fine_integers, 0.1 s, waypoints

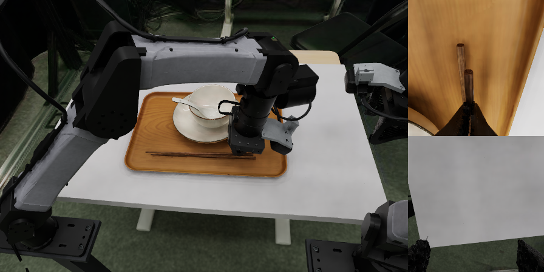R 211 -314 147, 0 28 -96, 99 -14 -4, 70. L 211 -68 40, 1 19 -98, -100 -3 -1, 5. Camera -167 -67 560, 62 12 -78, 11 -99 -6
21111,-31399,14670,-22066,-19099,-2758,6968,21103,-6813,3954,-21499,20856,1924,471

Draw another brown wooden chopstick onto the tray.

21468,-31567,14973,-22285,-19178,-3010,7025,20674,-7264,2284,-21492,20744,2211,0
